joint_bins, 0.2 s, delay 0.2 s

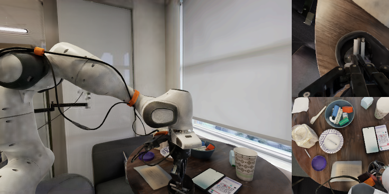R joints -18 -5 -1 -127 -1 122 40, 486 -165 55, 0 0 -100, 84 54 0, 6. Camera 163 -556 411, 44 90 -7, 90 -44 -2

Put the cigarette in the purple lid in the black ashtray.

128 128 128 128 128 128 128 7
